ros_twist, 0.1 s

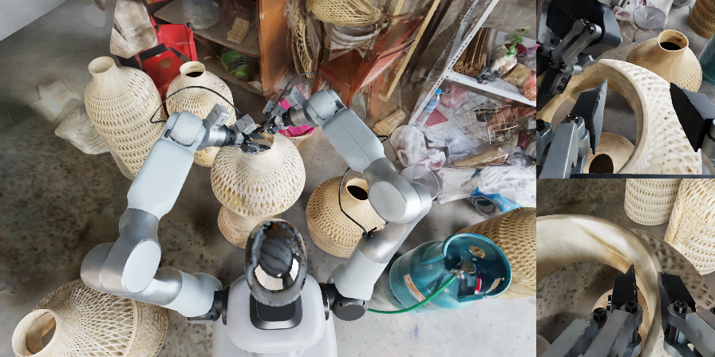R 577 46 866, 27 72 -64, 93 -37 -3, 13. L 473 15 921, 31 -70 -64, -92 -40 -1, 50. Camera -82 18 1651, 49 -1 -87, -3 -100 -1

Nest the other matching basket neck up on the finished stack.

right_twist: {linear: {x: 0.000, y: 0.000, z: 0.000}, angular: {x: 0.00, y: 0.00, z: 0.00}}
right_gripper: {position: 0.000}
left_twist: {linear: {x: -0.009, y: -0.022, z: -0.126}, angular: {x: 0.00, y: 0.00, z: 0.00}}
left_gripper: {position: 0.050}
